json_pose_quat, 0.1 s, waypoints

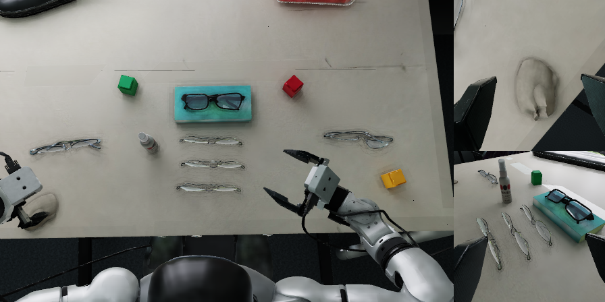R 226 -128 136, 44 86 -25, 89 -46 -1, 80. L 162 359 84, 19 -24 -95, -78 -62 0, 71. Camera 128 -21 861, 18 -1 -98, 3 -100 1
{"right": {"position": [0.226, -0.128, 0.136], "rotation": [0.322, -0.676, -0.411, -0.521], "gripper": 0.080}, "left": {"position": [0.162, 0.359, 0.084], "rotation": [0.066, 0.889, -0.430, 0.139], "gripper": 0.071}}

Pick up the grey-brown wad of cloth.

{"right": {"rotation": [0.321, -0.676, -0.412, -0.520]}, "left": {"position": [0.139, 0.393, 0.075], "rotation": [0.068, 0.898, -0.414, 0.132], "gripper": 0.078}}
